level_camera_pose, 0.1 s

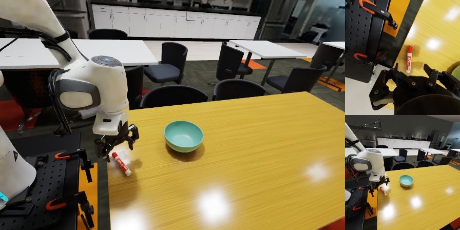R -142 503 423, 1 100 0, 74 -1 67, 87. Camera 562, 6 59 81, 100 -10 0
R464626356501600500574499567087

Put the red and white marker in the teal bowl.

R464635356500600500575500567087
